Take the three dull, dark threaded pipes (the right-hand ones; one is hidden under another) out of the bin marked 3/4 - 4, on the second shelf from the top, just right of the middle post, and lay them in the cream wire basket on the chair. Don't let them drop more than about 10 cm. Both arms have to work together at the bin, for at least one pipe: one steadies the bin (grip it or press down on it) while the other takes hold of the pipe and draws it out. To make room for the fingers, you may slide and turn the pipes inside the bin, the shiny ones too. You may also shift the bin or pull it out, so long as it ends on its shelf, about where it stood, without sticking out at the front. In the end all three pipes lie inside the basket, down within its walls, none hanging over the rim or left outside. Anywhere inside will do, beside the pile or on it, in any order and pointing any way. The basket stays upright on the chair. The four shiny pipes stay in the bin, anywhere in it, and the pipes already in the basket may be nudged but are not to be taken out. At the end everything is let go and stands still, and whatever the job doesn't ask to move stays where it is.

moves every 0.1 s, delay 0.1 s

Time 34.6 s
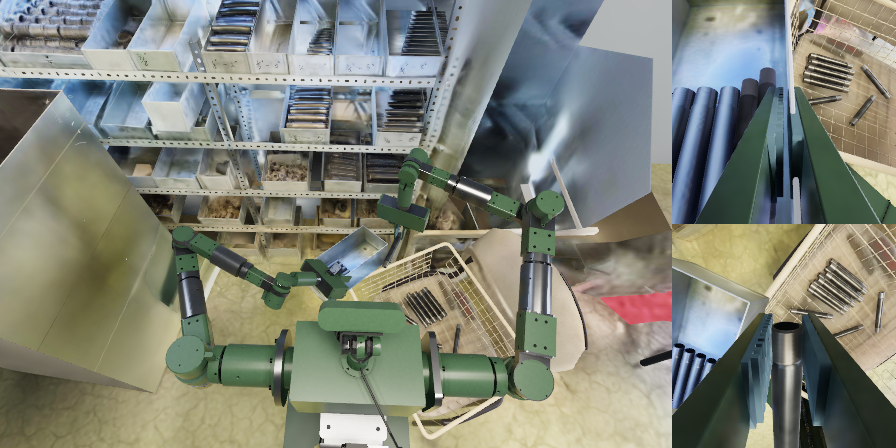C557 R553766409506600495589492455016e625694382 L510791382564570532561479424003e386737390

hold
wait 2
R505508503500501500490e504504500
R521530510502502499490e517515501
R542559514505503497490e533528500
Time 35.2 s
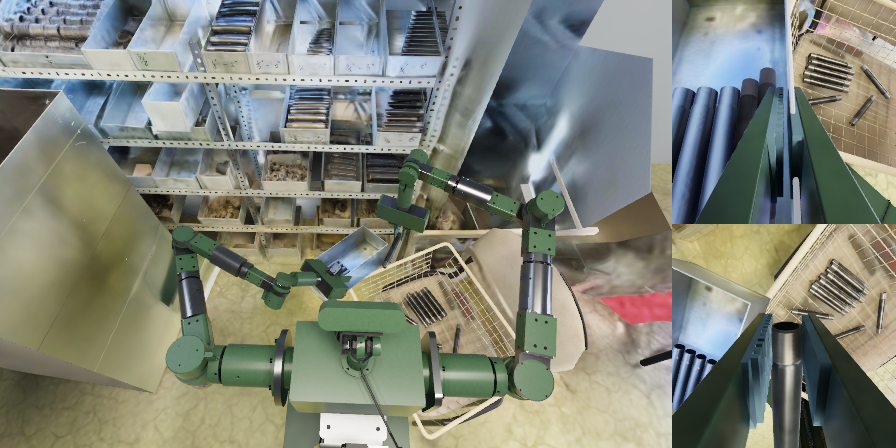C557 R555771411506600497589493455016e630698381 L510791382564570532561479424003e386737390

R560585511506503496490e547540496
R574603500506501497490e558549490
R580611481505498497490e563552481
R579610457502496498490e563552472
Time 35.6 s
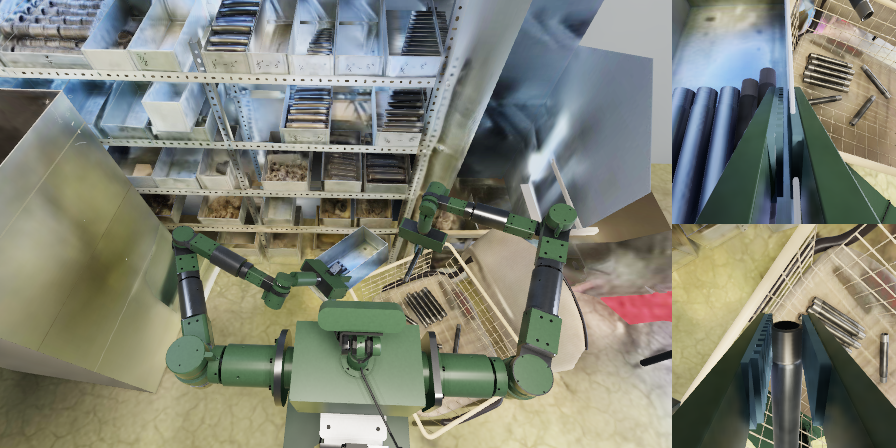C557 R580806412511599505588493453016e646712377 L510791382564570532561479424003e386737390

R573604434499494501490e562549463
R560589416497492503490e557541458
R547568408496492505490e548531457
R533548412495493506490e540522459
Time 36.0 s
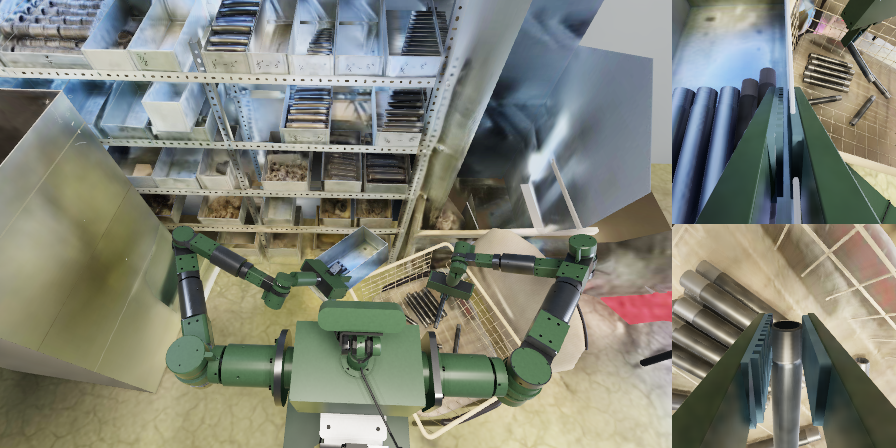C557 R609850376506600505593496464016e672732360 L510791382564570532561479424003e386737390

R520531426495495506490e529515467
R510515454497497504490e517507480
R505505482e506502493
R501501497
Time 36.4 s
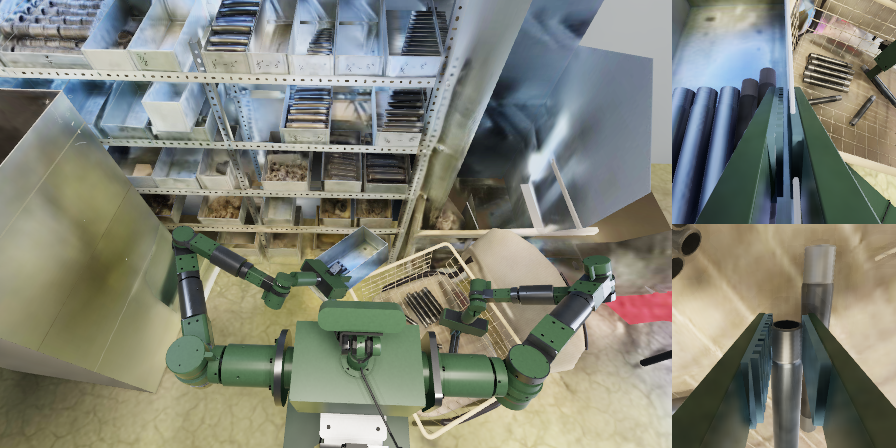C557 R614858355500600500595500469016e681737350 L510791382564570532561479424003e386737390

hold
hold
hold
R500500500500500500514
R500500500500500500512
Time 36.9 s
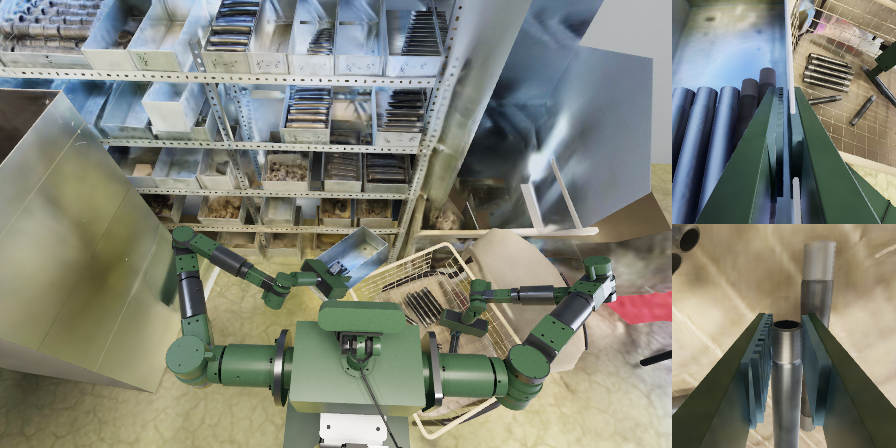C557 R614858355500600500595500469019e681737350 L510791382564570532561479424003e386737390

R500500500500500500508
hold
hold
hold
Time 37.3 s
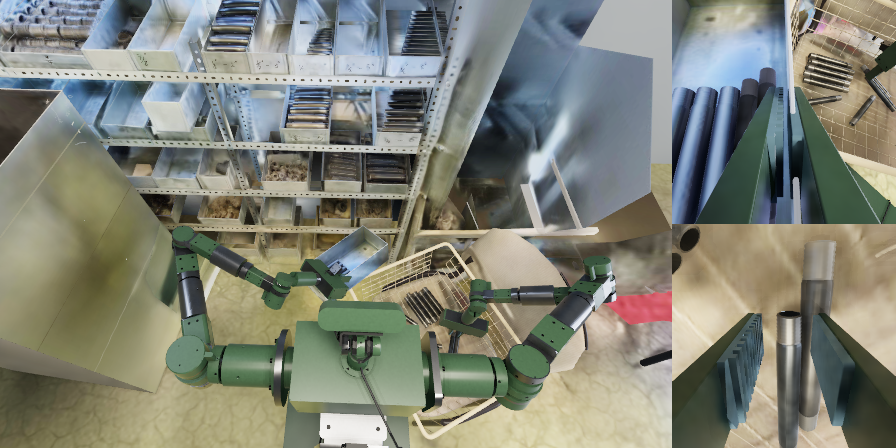C557 R613858355500600500595500469028e681736350 L510791382564570532561479424003e386737390

R498481501500501500472
R496461501500501500472
R480458508499502499488
R464462512499504498500
